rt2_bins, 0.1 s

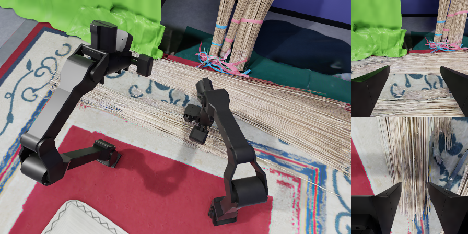R 278 -64 103, -2 -2 -100, 100 -3 -2, 46. L 353 253 303, 78 0 -62, 2 -100 2, 86. Camera 28 -47 795, 32 14 -93, 41 -91 0

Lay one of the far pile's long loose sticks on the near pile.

0 128 129 134 128 126 128 79 128 128 128 128 128 128 0
